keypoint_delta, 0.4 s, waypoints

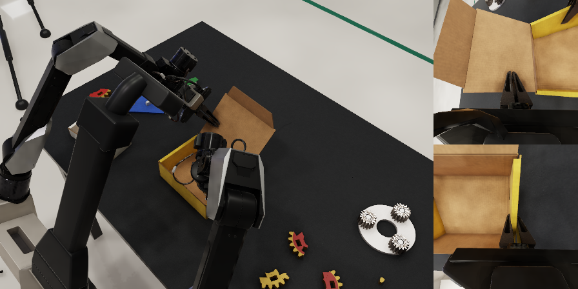R 16 925 609, 24 93 28, 69 4 -72, 9. L -4 841 801, 75 56 -35, -64 49 -59, 0. Camera 964, 0 76 65, 100 0 0

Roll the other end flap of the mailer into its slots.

R500502499508501492496499504 L480497482498501500498501500
